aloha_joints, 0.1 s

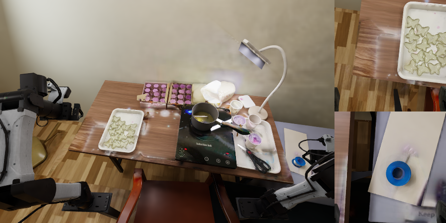R joints -64 97 68 -48 -23 -59, 211 -684 96, 45 -3 -89, -5 -100 1, 93. L joints 14 76 98 -83 5 11, 274 452 312, 49 3 -87, 4 -100 -1, 98. Camera -126 22 847, 62 2 -78, 3 -100 0
[0.239, 1.332, 1.714, -1.447, 0.088, 0.187, 1.00, -1.119, 1.686, 1.190, -0.837, -0.399, -1.025, 0.95]

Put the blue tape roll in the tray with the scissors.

[0.239, 1.332, 1.714, -1.447, 0.088, 0.187, 1.00, -1.134, 1.764, 1.161, -0.753, -0.429, -1.049, 0.94]
